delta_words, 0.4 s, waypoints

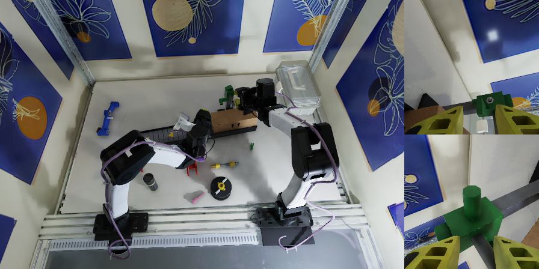R 122 765 666, -51 48 72, 9 86 -50, 27. L -22 774 587, 10 11 99, 29 -95 7, 25. Camera 941, -3 85 53, 100 3 0

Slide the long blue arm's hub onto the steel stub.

R left 4 up 6 near 8 tipaway 1 ccw 2 L left 71 up 3 near 6 tipnear 3 cw 7 tipleft 13 close 1
